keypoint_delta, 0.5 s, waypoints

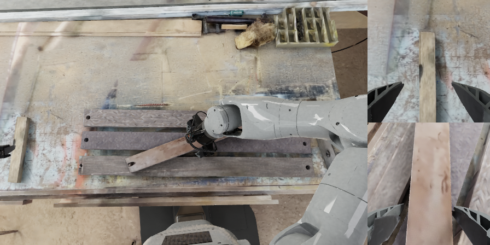R 15 872 138, -38 91 -15, -36 0 93, 79. L -673 812 111, 0 94 35, 100 0 1, 78. Camera 911, -3 97 24, 100 3 0

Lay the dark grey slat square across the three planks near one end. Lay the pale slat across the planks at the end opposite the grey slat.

R577421494467500525522501529 L500500500504500500495500500
